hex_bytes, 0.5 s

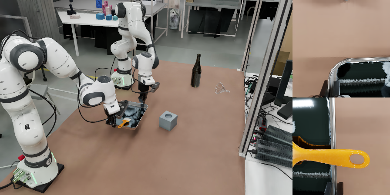R -197 895 1088, 4 99 17, -31 17 -94, 9. L -24 893 1301, -6 99 -15, -31 -16 -94, 9. Camera 1018, 0 54 84, 100 0 0

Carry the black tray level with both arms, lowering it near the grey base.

802802813800800800FEF8027FB8107FE7FC802FF0
